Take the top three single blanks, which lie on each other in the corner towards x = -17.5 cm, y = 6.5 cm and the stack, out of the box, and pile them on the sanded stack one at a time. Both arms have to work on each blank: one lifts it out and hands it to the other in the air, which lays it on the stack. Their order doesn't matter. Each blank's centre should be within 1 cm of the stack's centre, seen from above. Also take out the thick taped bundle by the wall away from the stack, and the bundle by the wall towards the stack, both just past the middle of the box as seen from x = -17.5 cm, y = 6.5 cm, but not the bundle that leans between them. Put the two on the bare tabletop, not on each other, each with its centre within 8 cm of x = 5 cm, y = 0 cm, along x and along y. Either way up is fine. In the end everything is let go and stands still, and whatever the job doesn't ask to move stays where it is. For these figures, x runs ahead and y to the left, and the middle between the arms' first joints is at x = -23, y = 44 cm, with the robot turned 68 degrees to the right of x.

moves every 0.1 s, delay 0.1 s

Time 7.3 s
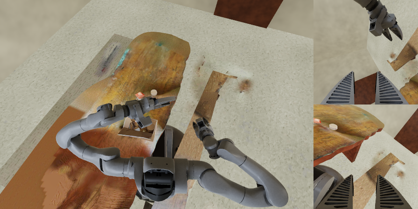C559 R568784385501565576589465529059e627741272 L518709377586532540461592509054e376732331

L513495497494501501500e503472511
L510497499495500502500e503473508
L508498500496500502500e503475506
L506498500496499502500e503478504
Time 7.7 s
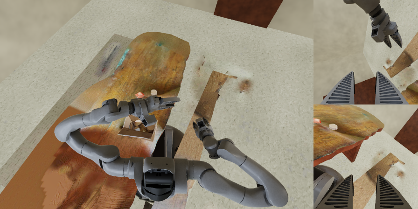C559 R568784385501565576589465529059e627741272 L524709375585539535458591502054e378722335

L504499501496498502500e503480503
L503498502497498501500e502483502
L502498502497499501500e502487500
L500499502e501490500
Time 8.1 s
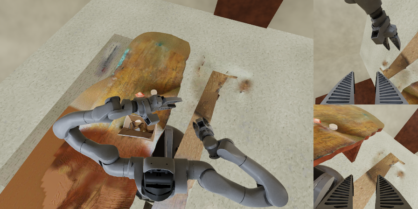C559 R568784385501565576589465529059e627741272 L525710375584543534456590496054e379715337

L500498502499499500500e501494500
Le501497501
hold
hold
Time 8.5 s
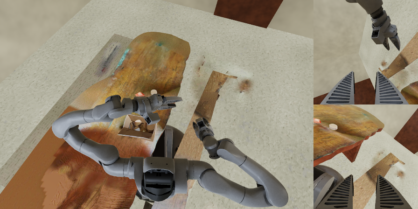C559 R568784385501565576589465529059e627741272 L526710375583544534455589495054e379712337

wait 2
L500501500e501499501
L503503498497500500500e502496503
L506506496494501501500e504492506
L508506494493501501500e505489507
L510507492492501501500e506486508
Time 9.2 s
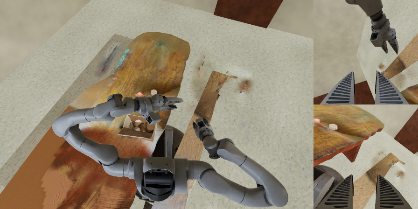C559 R568784385501565576589465529059e627741272 L527712375583546531454588490054e380711338

L512512491490500502500e508482509
L512515490488500503500e510478510
L511518490487499505500e511475509
L508521491487497506500e513472508
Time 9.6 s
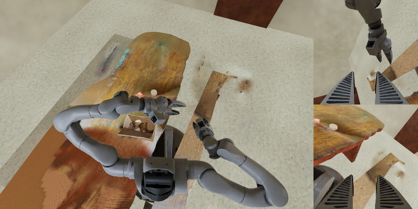C559 R568784385501565576589465529059e627741272 L532720370580556520450582473054e384703342

L505525492487495508500e514469505
L501531495486494510500e516466503
L495533498486492511500e516465499
L488534501487489512500e517464495
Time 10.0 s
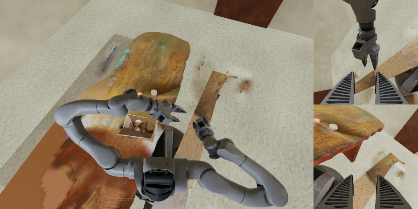C559 R568784385501565576589465529059e627741272 L533735367570570511442565451054e390691344

L481536504489487513500e517464492
L473536507490485514500e518464489
L465534510491483515500e518465486
L459530513492481515500e518466483
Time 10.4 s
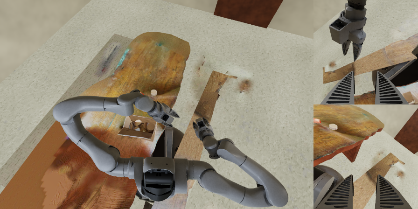C559 R568784385501565576589465529059e627741272 L523753368552585508444541428054e397677341

L454527514493480515500e517468481
L450522514495480514500e516471478
L447517512496480513500e514475477
L448511511497481511500e512478476
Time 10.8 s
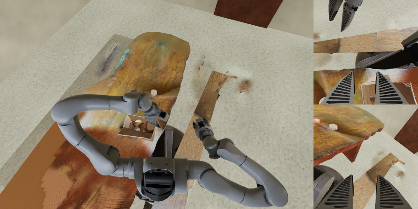C559 R568784385501565576589465529059e627741272 L503766373529595509461521410054e404665334

L451507509498482510500e511481477
L455502507499483509500e510484479
L460500505499485507500e509487482
L468499504499488505500e507490485
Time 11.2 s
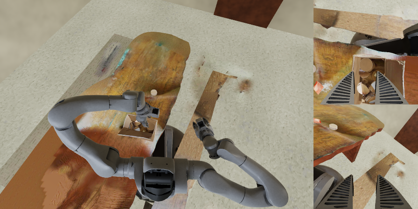C559 R568784385501565576589465529059e627741272 L483770376513599510484512402054e408658326

L478498503500491504500e505493489
L487498502500495503500e504496494
L494499501e501498497
hold
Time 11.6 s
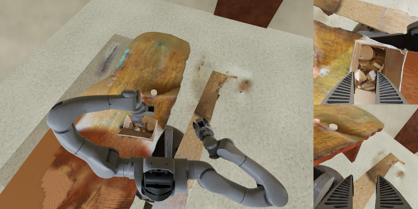C559 R568784385501565576589465529059e627741272 L475770377507599510494510401054e409656322

hold
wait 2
L503512502501502501500e503501507
L512537504503508502500e513502524
L522557498502513502500e521505537
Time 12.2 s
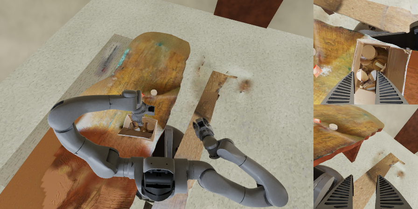C559 R568784385501565576589465529059e627741272 L475773379506599513492513401054e411656324

L522550491500511501500e519506534
L512526489498505500500e510504518
L506508494
L504501497
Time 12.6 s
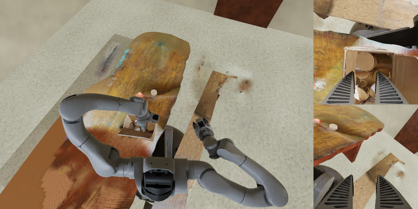C559 R568784385501565576589465529059e627741272 L480788378505599513482514403054e417657334

L504501497
L504500497
L504500497
L503500498
L503500499
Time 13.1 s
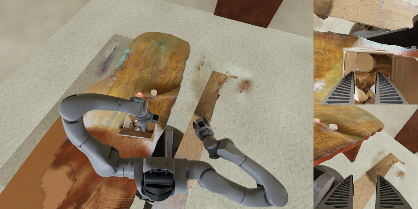C559 R568784385501565576589465529059e627741272 L481788378506599513481514403054e417657334

L502500499
hold
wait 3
L501503500
L501507500
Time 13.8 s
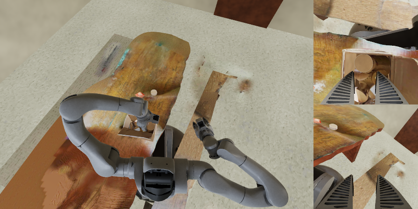C559 R568784385501565576589465529059e627741272 L481788377506599513481514403054e417658334

L501509500
L501509499
L500506499
L502503499
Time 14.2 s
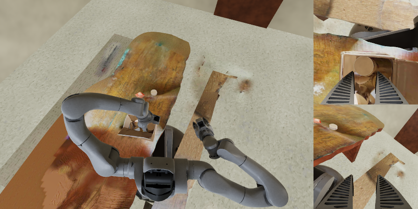C559 R568784385501565576589465529059e627741272 L482791377506599513481514403054e418658336

L504501499
L505500500
L505500501
L505500501
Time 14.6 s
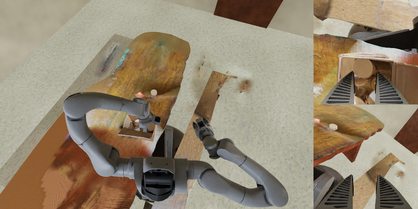C559 R568784385501565576589465529059e627741272 L484791376506599513481514403054e420658337

L505499501
L505499500
L504500501
L503500501
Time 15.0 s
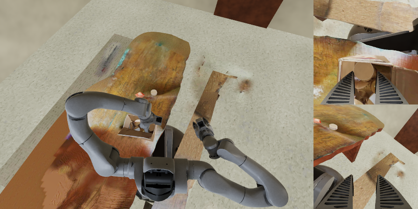C559 R568784385501565576589465529059e627741272 L486791376506599513481514403054e422657337

L504499501
L504499501
L504500501
L504500501
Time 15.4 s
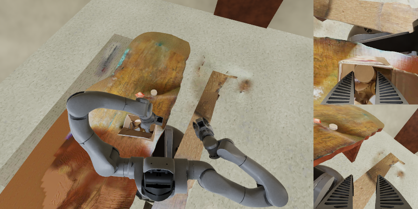C559 R568784385501565576589465529059e627741272 L487791376506599513481514403054e423657337

L503499500
L503499499499500500500
L503499499
L502499499498500501500
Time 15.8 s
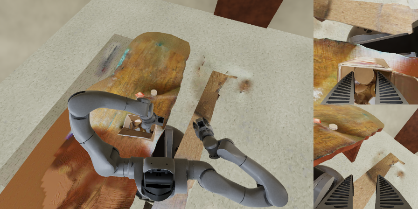C559 R568784385501565576589465529059e627741272 L488791375506599512481513403054e424657338

L501500500499500501495
L500500501500500500495
L499500501500500500495
L499500500500500500495
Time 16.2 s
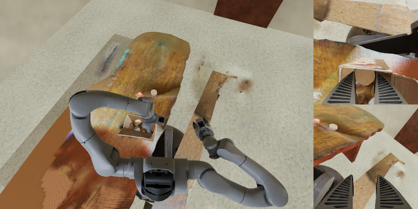C559 R568784385501565576589465529059e627741272 L489791375506599511480512403049e425657338

L499500501500500500495
L499500501500500500495
L499500500500500500495
L499500500500500500495
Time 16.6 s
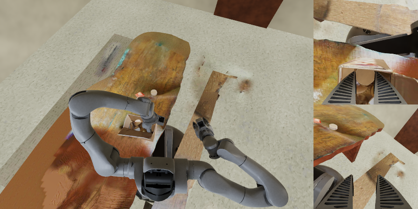C559 R568784385501565576589465529059e627741272 L489791375506599511480512403046e425657338

L499500500500500501509
hold
hold
hold
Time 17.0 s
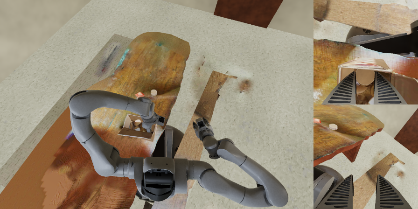C559 R568784385501565576589465529059e627741272 L489791375505599511480512403046e426657338

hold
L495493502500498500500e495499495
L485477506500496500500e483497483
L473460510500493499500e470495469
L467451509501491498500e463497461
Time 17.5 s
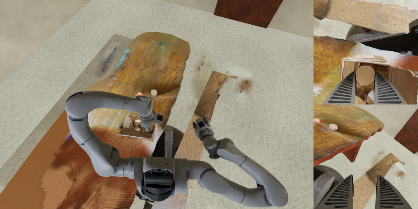C559 R568784385501565576589465529059e627741272 L484785375505599510483510402046e421656334

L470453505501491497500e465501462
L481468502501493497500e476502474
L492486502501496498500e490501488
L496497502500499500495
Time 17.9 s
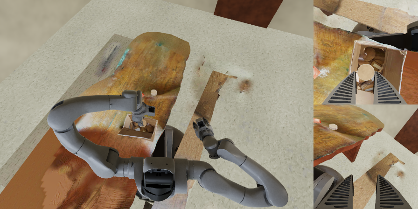C559 R568784385501565576589465529059e627741272 L475770377507599511493511401044e410656323

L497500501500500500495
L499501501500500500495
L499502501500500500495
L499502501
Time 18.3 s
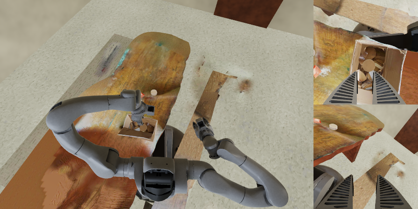C559 R568784385501565576589465529059e627741272 L475769377507599511494511401037e409656322

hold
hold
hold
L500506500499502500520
